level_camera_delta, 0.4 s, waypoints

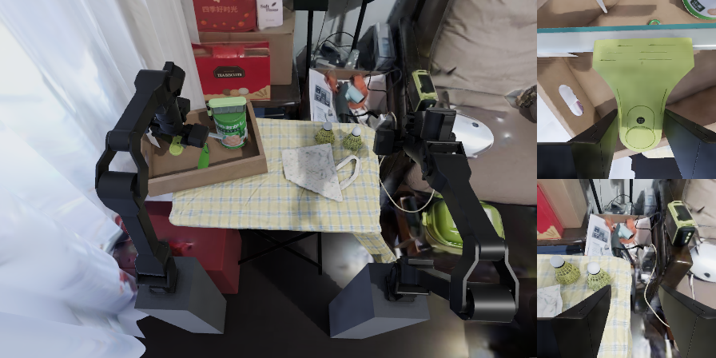R 354 690 529, 4 60 80, 100 -1 -5, 44. L -268 747 551, -9 99 6, 96 10 -25, 34. Camera 887, -1 87 50, 100 1 0

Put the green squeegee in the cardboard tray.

R500500500500500500501 L490577508478498502488
